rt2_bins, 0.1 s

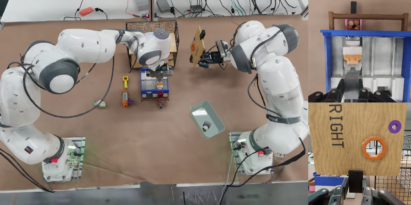R 500 -237 137, -3 100 0, 100 3 0, 26. L 410 -30 107, 0 0 -100, -3 100 0, 24. Camera -185 17 1055, 40 -1 -91, -4 -100 -1

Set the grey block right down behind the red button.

0 128 128 128 128 128 128 255 128 128 125 128 128 128 255
